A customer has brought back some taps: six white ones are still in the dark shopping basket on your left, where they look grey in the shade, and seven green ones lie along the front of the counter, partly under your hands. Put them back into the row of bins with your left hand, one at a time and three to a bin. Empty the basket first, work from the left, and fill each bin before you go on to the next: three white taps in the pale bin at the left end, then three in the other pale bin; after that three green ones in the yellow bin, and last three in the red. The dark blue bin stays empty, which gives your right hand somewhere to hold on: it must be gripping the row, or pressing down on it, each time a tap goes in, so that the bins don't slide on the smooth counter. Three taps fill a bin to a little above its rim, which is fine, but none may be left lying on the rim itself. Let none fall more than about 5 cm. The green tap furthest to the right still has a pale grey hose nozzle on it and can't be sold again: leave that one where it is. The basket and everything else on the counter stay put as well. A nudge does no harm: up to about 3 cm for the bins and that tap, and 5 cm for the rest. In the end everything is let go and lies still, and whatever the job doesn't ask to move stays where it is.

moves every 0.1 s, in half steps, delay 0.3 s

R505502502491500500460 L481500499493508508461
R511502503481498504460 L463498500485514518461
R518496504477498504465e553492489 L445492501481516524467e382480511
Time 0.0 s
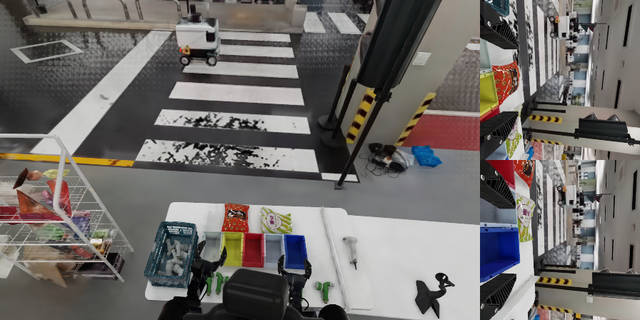C546 R575801377517513598599498483099e570758236 L475783384531507595595496469099e448759240

R521494504474498503481e570494498 L444492499480520525484e371474520
R513494507473496501500 L443496497480524530500
R513492507474498503500 L443492500481520527500
R519490510474498503500e554506527 L440490504481520527500
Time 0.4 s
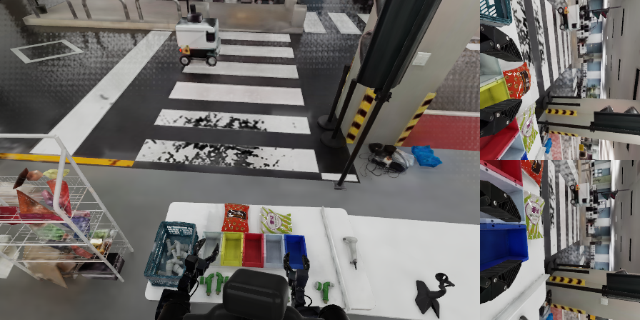C546 R578803377516531594599498484060e575758236 L466785383541526588590504457061e434756243

R523488512474498503500e566508541 L440490504481520527500
R521488513475496500500 L438492505481520527500
R520488512475498500500 L441492505481520527500
R523488512476498502500 L439492506481520527500
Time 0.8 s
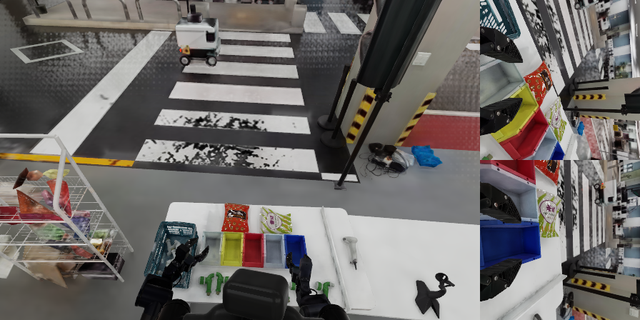C546 R581805378513551585599498486060e584759240 L455785382547548574581512442060e415750251

R524488514474498503500e524518576 L440496504481520527500
R527488515474500503500e524518588 L440498504481520527500
R529486518476498502500 L439498502480520525500
R527492515474500503500 L439500502478520526500
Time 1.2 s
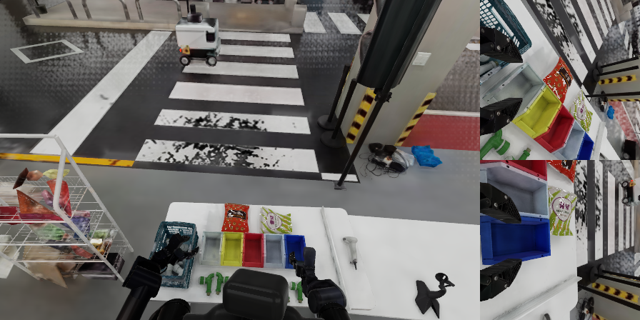C546 R584805378510568572599498489060e588762253 L443785382546567558567516428060e400740262

R525492516474500503500 L439502502478520526500
R520492516475500505500e549486596 L441500501478520526500
R528496514474500503500 L441500501478520526500
R532502507470500503500e584458584 L439500502479520528500
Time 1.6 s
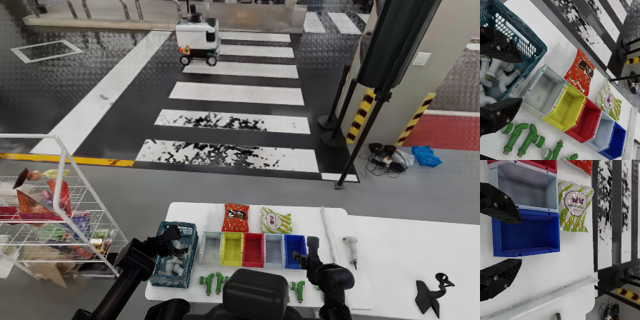C546 R587805379507582557600498491060e592764271 L432785381540583539552514416060e389726275

R530502508467498502500e574452582 L439500502479520528500
R520502507479500500500 L463500503488512516500
R512504509485500502500 L471498505491510512500
R508504502483498503500e554456534 L465500499485512515500
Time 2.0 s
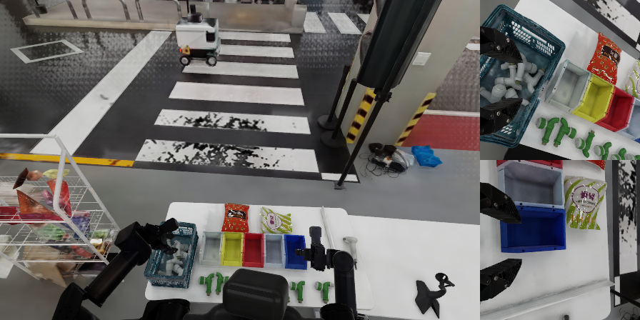C546 R592804380505592540600498492060e603759286 L419785381527594519536508407060e384713286

R516500505482500501500e562446534 L468498504487512514500
R513502502490498499500 L482500505495506507500
R505504502491498500500 L484500504497504506500
R504502500489498501500e532466521 L482502501493506508500
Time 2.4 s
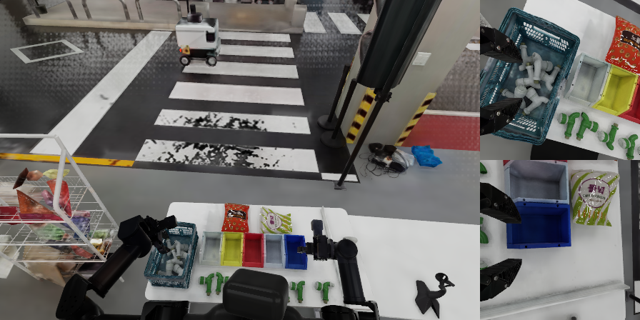C546 R595804381503596529600499492060e612752294 L413785380519598508528503404060e385712292

R509500504490500499500e539458520 L485500502492506507500
R513500502492500498500 L485500502494506506500
R504502500491498500500 L483500503497506506500
R507500501493500499500 L485502502495506507500
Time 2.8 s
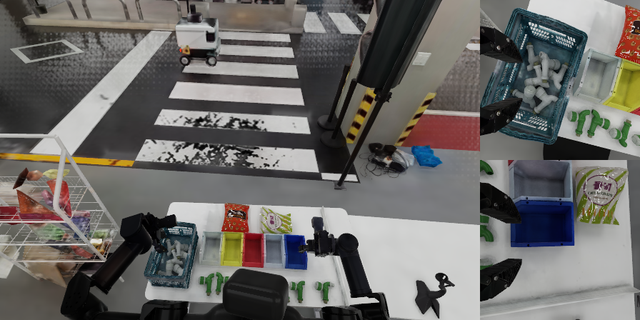C546 R596805381503597523600499493060e617746298 L410786380514599503524500403060e386714294

R506500503493500499500e525464516 L487502501494504506500
Re524468510 L495500503
R509498500 L497498504
hold
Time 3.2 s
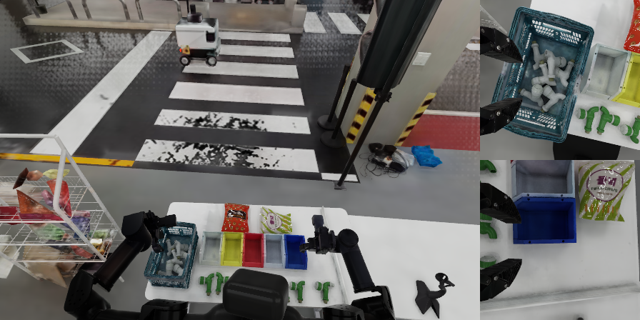C546 R595805381501598518600500493060e620741302 L407786380510600499520497402060e387715296

hold
hold
hold
hold
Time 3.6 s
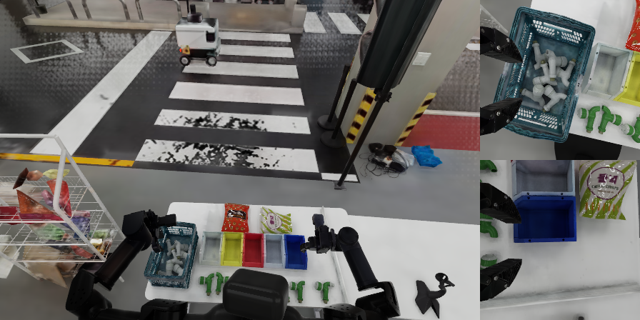C546 R597805381502598517600499493060e622738302 L406786381509600499520497402060e388715297

hold
hold
hold
hold
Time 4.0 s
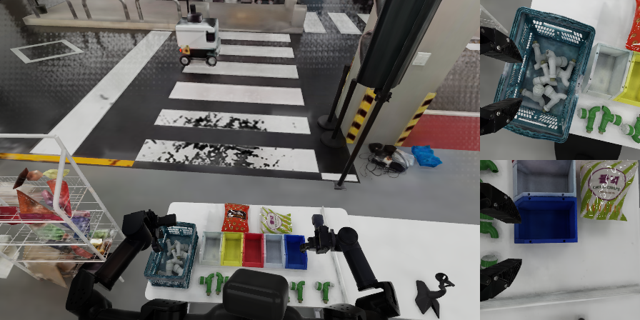C546 R597805381502599517600499493060e622738302 L406786381509600499520497402060e388715297

hold
L504502503e500498500
L515502510504496495500e499494503
L527504519509492491500e498490505
L533506523510488490500e498484508
L538510522510484490500e497480511
L534512520509480491500e497476511
L525516511505476493500e497474511
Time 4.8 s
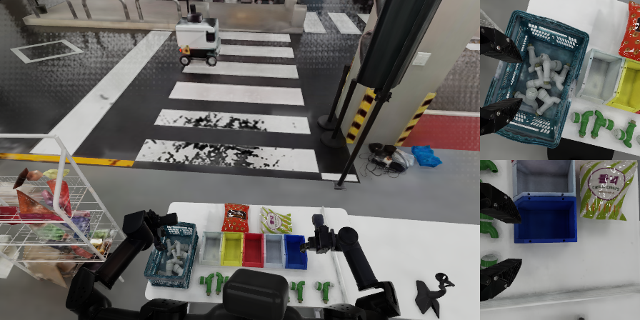C546 R597805381502599517600499493060e622738303 L411787384515599505525501403060e387713298

L512522500503472496500e495472507
L499526487500470500500e495472503
L486530471497468504500e495472498
L475530459494468506500e494474497
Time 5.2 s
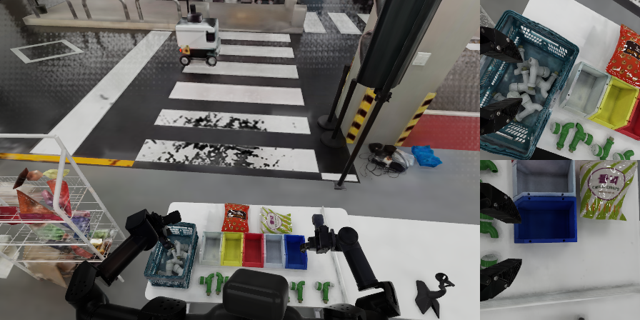C546 R597805381502599517600499493060e622738303 L417791387520597513543503410060e387709300

L470530450491472509500e495478496
L470526446490476510500e495482496
L474522446489482509500e495484496
L477514458491488509500e498488497
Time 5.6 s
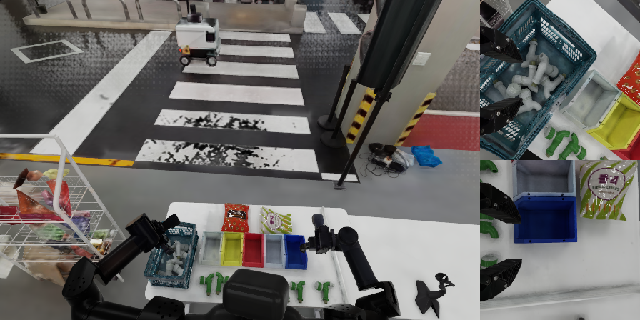C546 R597805381502599517600499493060e622738303 L413797380513598514562503422060e386704300

L485508474494492506500e499494498
L496502489e499498498
L498500497
hold
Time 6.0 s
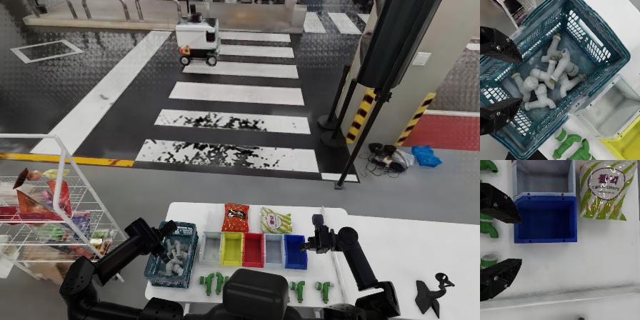C546 R597805381502599517600499493060e622738303 L409801372507599508570501428060e385702299

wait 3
R502512515500500500490 L500516500503486498500
R502524529500498500490 L501532502506472499500
R498530533500498500492 L498544501505468497500
R499530535e495482532 L503546505506466494500
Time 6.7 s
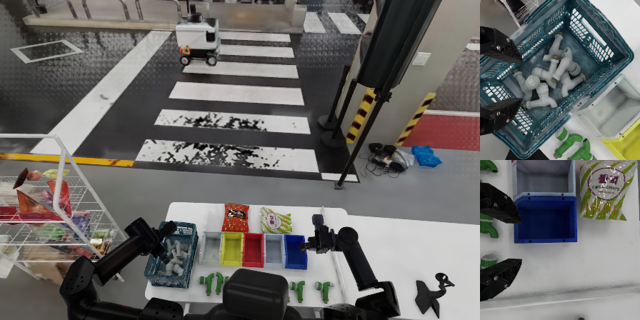C546 R597806382502598517600499493058e622738304 L409802372507599510573502432060e385702300

R499532535e498476533 L497546504506464494500
R511534533499498498500 L498546501508466493500
R503538530 L497548499508466493500
R499538526 L496550493506464494500
